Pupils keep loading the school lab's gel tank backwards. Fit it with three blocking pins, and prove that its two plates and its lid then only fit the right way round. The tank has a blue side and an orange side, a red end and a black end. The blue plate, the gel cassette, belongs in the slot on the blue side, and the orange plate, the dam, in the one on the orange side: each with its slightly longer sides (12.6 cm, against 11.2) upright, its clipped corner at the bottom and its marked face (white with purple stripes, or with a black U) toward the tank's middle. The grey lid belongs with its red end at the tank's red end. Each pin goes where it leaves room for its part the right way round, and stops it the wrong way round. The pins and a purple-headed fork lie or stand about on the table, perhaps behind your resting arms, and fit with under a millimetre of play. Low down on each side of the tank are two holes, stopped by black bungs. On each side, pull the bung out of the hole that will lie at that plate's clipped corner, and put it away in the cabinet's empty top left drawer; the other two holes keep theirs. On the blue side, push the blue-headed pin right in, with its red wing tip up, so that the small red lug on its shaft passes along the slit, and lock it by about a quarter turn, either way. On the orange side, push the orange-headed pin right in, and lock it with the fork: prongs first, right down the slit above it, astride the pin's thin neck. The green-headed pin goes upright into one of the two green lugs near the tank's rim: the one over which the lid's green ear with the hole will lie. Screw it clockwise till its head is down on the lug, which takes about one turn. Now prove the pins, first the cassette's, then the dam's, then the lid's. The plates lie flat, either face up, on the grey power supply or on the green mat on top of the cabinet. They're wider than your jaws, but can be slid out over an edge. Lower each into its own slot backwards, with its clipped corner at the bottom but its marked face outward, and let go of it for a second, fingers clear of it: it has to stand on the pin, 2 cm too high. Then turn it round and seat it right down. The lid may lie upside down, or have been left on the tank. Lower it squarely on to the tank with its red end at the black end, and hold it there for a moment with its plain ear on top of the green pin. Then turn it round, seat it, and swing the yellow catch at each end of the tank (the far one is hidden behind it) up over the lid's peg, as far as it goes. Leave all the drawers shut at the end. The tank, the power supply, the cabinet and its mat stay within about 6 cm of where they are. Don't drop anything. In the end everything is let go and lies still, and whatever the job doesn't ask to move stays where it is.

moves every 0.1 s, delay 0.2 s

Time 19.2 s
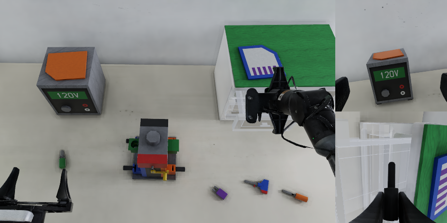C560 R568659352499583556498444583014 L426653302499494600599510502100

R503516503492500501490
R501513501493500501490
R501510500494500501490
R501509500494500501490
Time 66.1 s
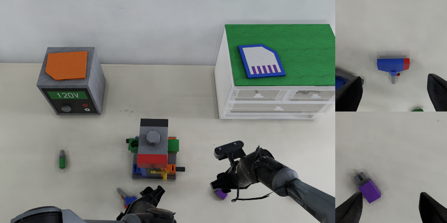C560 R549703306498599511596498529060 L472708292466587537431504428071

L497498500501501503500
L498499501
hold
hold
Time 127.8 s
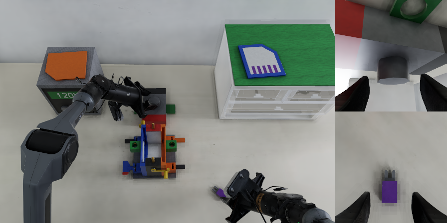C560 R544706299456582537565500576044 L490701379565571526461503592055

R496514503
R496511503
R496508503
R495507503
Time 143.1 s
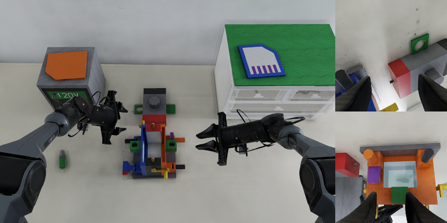C560 R524691330419559507489497401030 L467700355540586532510461592051

R516471468503506502500 L477504486507510512500
R514474470503505503500 L474504483508511514500
R513475472502505503500 L471505480509513515500
R507481480502503503500 L469505478510514517495
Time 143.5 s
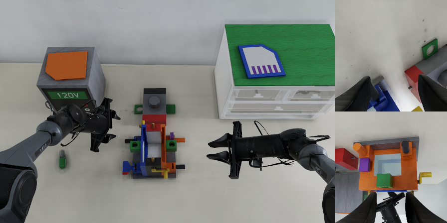C560 R532684319421559516479499402030 L458701348532588535527456586051

R500485487 L468506478510515518495
R496489492501498502500 L467505479509514519500
R495489493501497502500 L467505479509515519500
R495489494501497502500 L468505479509514519500
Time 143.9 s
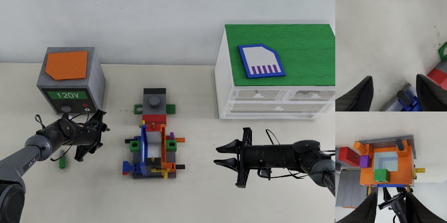C560 R535681316421558521475500403030 L448703340522589539548455575047

R495490494501497502500 L468505479509515519500
R496492495500497502500 L469505480509514519500
R497495496 L469504480508514520500
R498497498 L470504481508514520500
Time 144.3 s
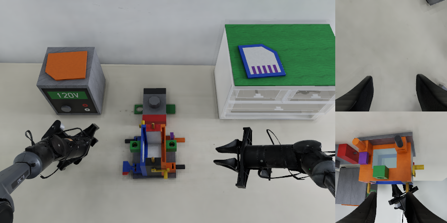C560 R534679315420557520476500403030 L437705332512589544568460562047

R499498500 L471503481507514520500
L471503481507514521500
L473502482506512520500
L481501488505509515500
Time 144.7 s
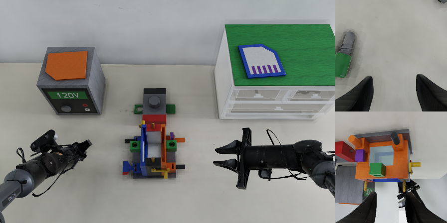C560 R533679314420556519477500403030 L427706325501587550584472547047

L484500491504508514500
L485500492504507513500
L485501492504506513500
L487501493503504510500
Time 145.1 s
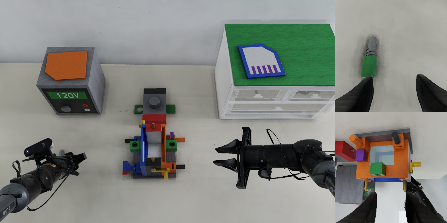C560 R533679315420556519477500403030 L422707321494584554591483537047

L489501496502502509500
L489502498502502508500
L489503498502502508500
L490504498502502507500
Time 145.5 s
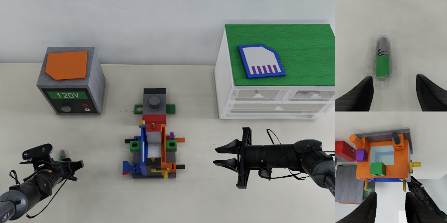C560 R533679315420556519477500403030 L418708319489582556595492531047

L490506497501503507500
L492506497501502506500
L495505498500501503500
L497503499
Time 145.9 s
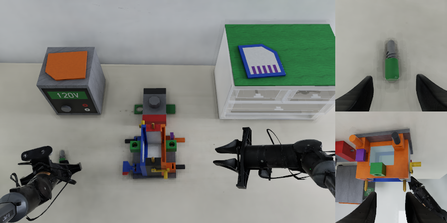C560 R533679315420556519477500403030 L414708319484579559596499527047

L498503499
L498503499
L499503499
L499502500
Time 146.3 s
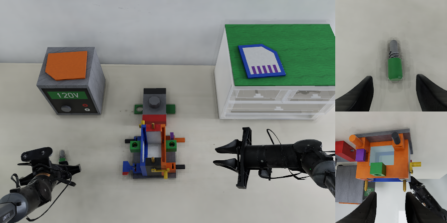C560 R533679315420556519477500403030 L414708319484579559596500526047

hold
hold
hold
hold
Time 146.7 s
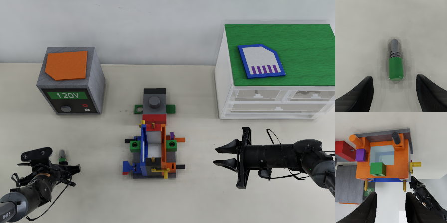C560 R533679315420556519477500403030 L414709319484579559596500527047

L500506504
L501513508501500500500
L501510507
L501508509
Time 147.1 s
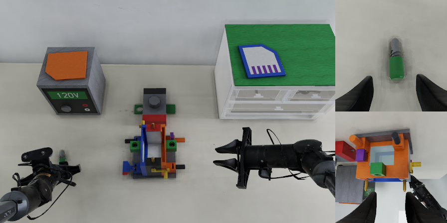C560 R533679315420556519477500403030 L413711319483580558596500528047

L501509509
L501510509
L502505508
L501502510
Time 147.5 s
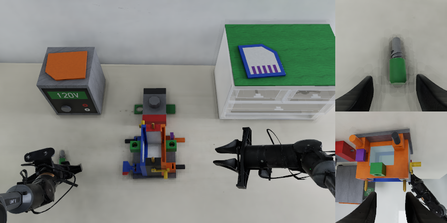C560 R533679315420556519477500403030 L413715320483580558596500528047

L500502511
L499503512
L499503512
L498502512502500501500
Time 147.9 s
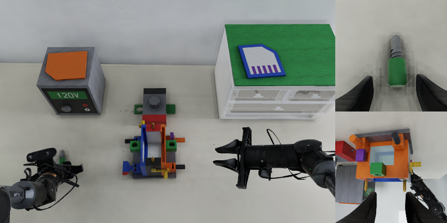C560 R533679315420556519477500403030 L413718322483580558596500528047

L498500510
L498498508
L499497506
L499497506
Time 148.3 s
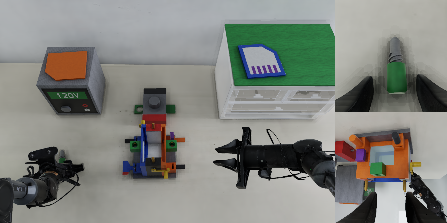C560 R533679315420556519477500403030 L413719323483580558596501528047

L499497506
L499497506
L499497505
L500498503
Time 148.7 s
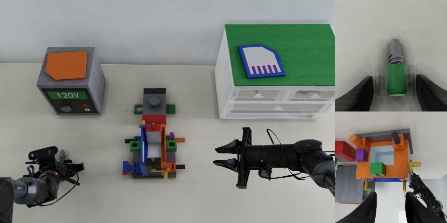C560 R533679315420556519477500403030 L413719324483579559596500528047

hold
L500500500500500500460
L501500500500500500460
L501500500500500500470
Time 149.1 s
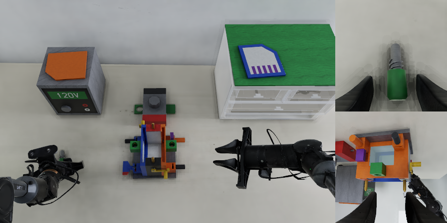C560 R533679315420556519477500403030 L412718325482579559596501528039

L501500500500500500482
L500500500500500500482
L500500500500500500482
hold
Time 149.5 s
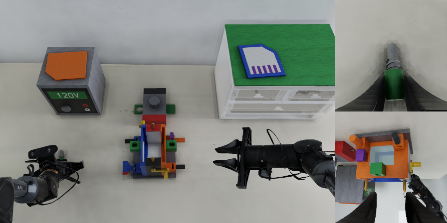C560 R533679315420556519477500403030 L412718325482579559596500528020

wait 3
L500488500
L500476500
L509470500499499494490
L517470501498497489490
L527478502496495482490
L533484502495493479490
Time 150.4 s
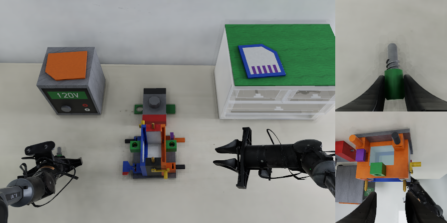C560 R533679315420556519477500403030 L414710326485579559595497530020

L536488502494492477490
L537488503494491477490
L538487503493489477490
L539486504493489478490
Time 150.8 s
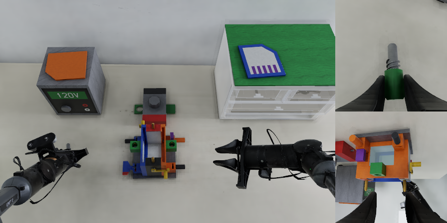C560 R533679315420556519477500403030 L424706327497584554591480536020

L539484503492489479490
L539483503492490480490
L539481503491489480490
L540480503490489480490
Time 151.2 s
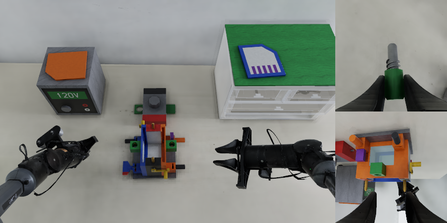C560 R533679315420556519477500403030 L440701329513587547577461551020

L540479503489489479490
L540479502488489479490
L528487500491492486490
L528486500490492486490
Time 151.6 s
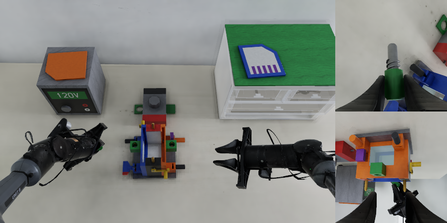C560 R533679315420556519477500403030 L453693331526587541560452563020

L532483501489491485490
L538478502487490483490
L541475501486490482490
L540476499484490482490
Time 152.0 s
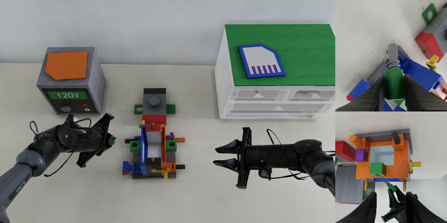C560 R533679315420556519477500403030 L464687333536586536546450573020

L540477498483490482490
L540479495482490483490
L539480494481490484490
L539484492480491485490
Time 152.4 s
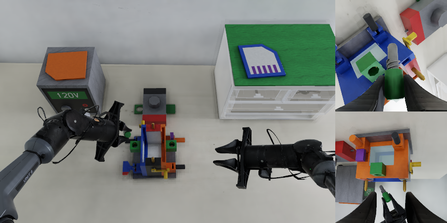C560 R533679315420556519477500403030 L477679334548583528528456585020

L539487492479491486490
L539491492479492486490
L539492492478492487490
L536495492479493488490
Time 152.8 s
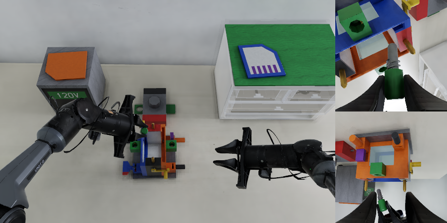C560 R533679315420556519477500403030 L489674333557580518514469594020

L532496492480494490490
L526497492483495492490
L521500493486496493490
L517502494489497495490
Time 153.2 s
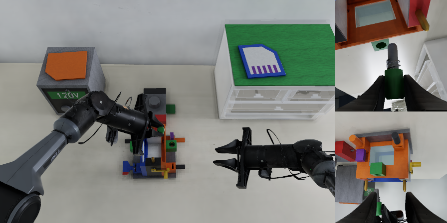C560 R533679315420556519477500403030 L501673332566575507501489599020

L513503495491498495490
L511502495492499496490
L509501495494499497490
L506502495495500498490
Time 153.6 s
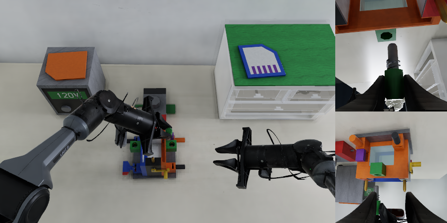C560 R533679315420556519477500403030 L505674332569573504498497600020

L504504495496500498490
L503506496497500499490
L502505496
L500504496
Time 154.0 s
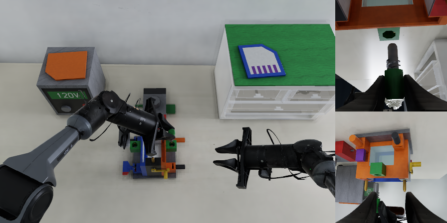C560 R533679315420556519477500403030 L507675332570572502496501600020

L500503496
L500502496
L500502496
L500502496
L500502497
L500501498
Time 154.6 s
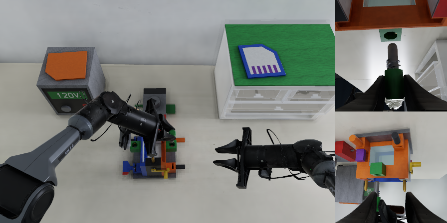C560 R533679315420556519477500403030 L508676331570571501496502600020

hold
hold
L499503500500500499490
L498506501500500498490
L498505502
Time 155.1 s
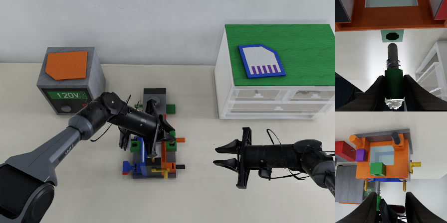C560 R533679315420556519477500403030 L508676331570571500497503600020

L498506503500500498490
L497507503500499497490
L497506503
L498505503
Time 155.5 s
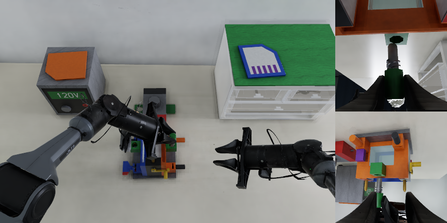C560 R533679315420556519477500403030 L508678330572569499498504600020

L498505503
L498506502
L498507503
L498508502
